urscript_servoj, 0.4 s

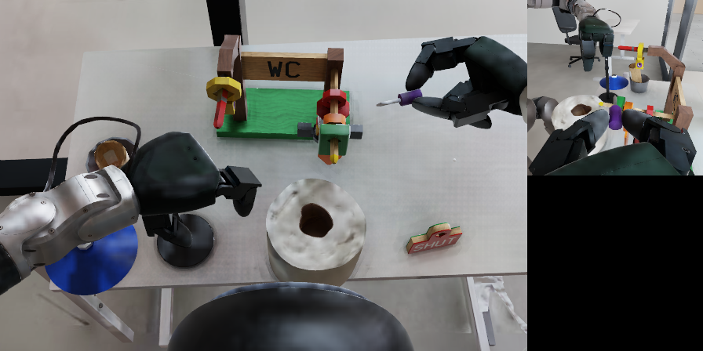R joints -67 -55 74 49 69 -9 35, 380 -144 202, -23 94 -25, 97 24 -1, 12, tips -13 77 129, -13 98 127, -50 44 61. L joints -52 78 -63 -20 6 -14 0, 244 80 160, -29 -32 -90, 41 -89 18, 56, tips 32 53 123, 34 117 129, 53 42 46. Camera -8 5 766, 46 3 -89, 1 -100 -3
servoj([-1.1697, -0.9579, 1.2948, 0.8628, 1.2024, -0.1568, 0.6083]) # right
rq_move(223) # right
set_thumb([-0.013, 0.077, 0.129]) # right
set_index([-0.013, 0.098, 0.127]) # right
set_middle([-0.050, 0.044, 0.061]) # right
servoj([-0.9110, 1.3589, -1.0958, -0.3456, 0.1133, -0.2458, 0.0049]) # left
rq_move(106) # left
set_thumb([0.032, 0.053, 0.123]) # left
set_index([0.034, 0.117, 0.129]) # left
set_middle([0.053, 0.042, 0.046]) # left

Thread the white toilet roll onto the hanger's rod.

rq_move(255) # right
servoj([-1.0844, 1.0538, -1.1616, -0.3736, 0.2699, -0.0017, -0.2237]) # left
rq_move(89) # left
set_thumb([0.031, 0.053, 0.123]) # left
